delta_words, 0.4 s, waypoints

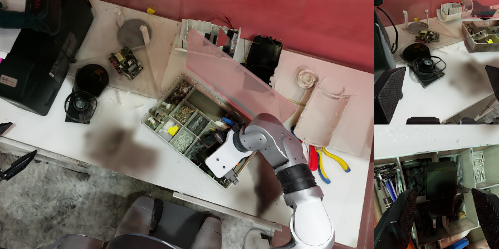R 65 687 103, -47 88 -9, -63 -26 73, 54. L -352 597 119, 67 28 69, 72 -2 -69, 82. Camera 760, 0 97 25, 100 0 0

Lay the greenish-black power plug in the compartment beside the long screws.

R left 5 down 15 near 3 tipnear 1 tipright 1 close 12 L right 0
